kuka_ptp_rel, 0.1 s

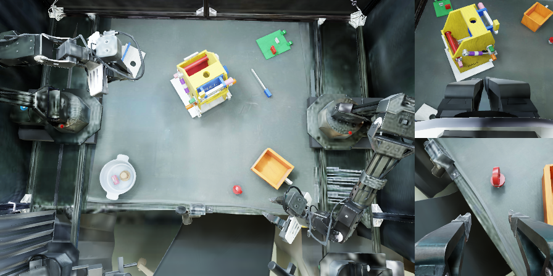R joints 73 13 21 126 -72 -41, -302 -208 129, 26 71 -65, 82 -52 -24, 40. L joints 7 -41 27 1 62 -2, 39 197 327, 8 -65 -76, -99 -13 1, 0. Camera -267 -11 1064, 19 0 -98, 2 -100 1

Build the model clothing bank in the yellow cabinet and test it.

R: PTP_REL {A1 3.55, A2 1.42, A3 0.46, A4 1.93, A5 -4.20, A6 2.00}
R: GRIP(40.3)
